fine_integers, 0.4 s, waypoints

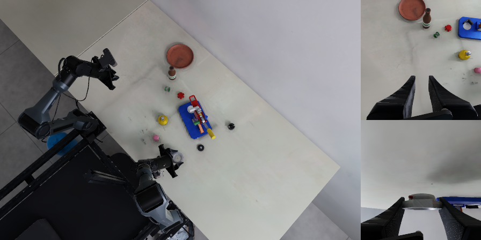R 209 -119 42, 67 -23 -71, 31 95 -1, 56. L 237 310 264, 46 -10 -88, -21 -98 0, 23. Camera 105 -255 1337, 18 20 -96, 73 -68 0
20894,-11892,4193,3702,23378,-1710,5591,23698,31003,26373,29819,-3194,7451,2312

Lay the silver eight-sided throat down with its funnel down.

21079,-11801,5091,3797,23291,-1667,1421,23588,30964,26372,29808,-3295,7449,2298
